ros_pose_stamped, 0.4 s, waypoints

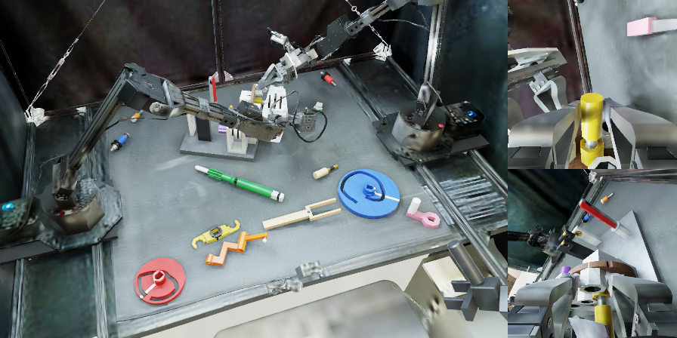R 224 -70 123, -7 92 -38, 55 -28 -79, 30. L 182 -105 89, 83 -42 -38, -33 18 -93, 19. Camera -712 228 864, 64 -19 -74, -29 -96 0
right_pose: {position: {x: 0.2242, y: -0.0705, z: 0.1234}, orientation: {x: -0.789, y: -0.256, z: -0.132, w: 0.543}}
right_gripper: {position: 0.0299}
left_pose: {position: {x: 0.1822, y: -0.1045, z: 0.0886}, orientation: {x: -0.433, y: 0.708, z: -0.474, w: 0.293}}
left_gripper: {position: 0.0191}

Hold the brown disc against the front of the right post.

right_pose: {position: {x: 0.2243, y: -0.0705, z: 0.1233}, orientation: {x: -0.789, y: -0.256, z: -0.132, w: 0.543}}
right_gripper: {position: 0.0238}
left_pose: {position: {x: 0.1826, y: -0.1009, z: 0.0890}, orientation: {x: -0.434, y: 0.708, z: -0.473, w: 0.295}}
left_gripper: {position: 0.0131}
